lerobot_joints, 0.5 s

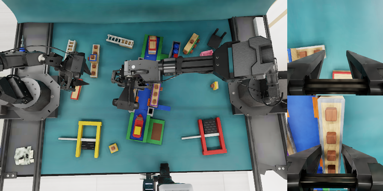R joints -4 36 -19 -3 72 -81, 39 47 72, 5 0 -100, 19 98 1, 31. L joints 33 -25 67 -41 31 75, 67 239 73, -7 -49 -87, -99 17 -1, 38. Camera -164 7 800, 21 0 -98, -2 -100 0
{"right_j1.pos": -3.8, "right_j2.pos": 36.5, "right_j3.pos": -19.0, "right_j4.pos": -3.1, "right_j5.pos": 72.4, "right_j6.pos": -81.2, "right_grip.pos": 49, "left_j1.pos": 33.2, "left_j2.pos": -24.8, "left_j3.pos": 67.1, "left_j4.pos": -40.6, "left_j5.pos": 30.9, "left_j6.pos": 75.4, "left_grip.pos": 59}

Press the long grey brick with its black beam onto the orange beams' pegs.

{"right_j1.pos": -4.0, "right_j2.pos": 36.6, "right_j3.pos": -18.1, "right_j4.pos": -3.0, "right_j5.pos": 71.9, "right_j6.pos": -81.2, "right_grip.pos": 24, "left_j1.pos": 33.2, "left_j2.pos": -24.8, "left_j3.pos": 67.1, "left_j4.pos": -40.6, "left_j5.pos": 30.9, "left_j6.pos": 75.4, "left_grip.pos": 58}
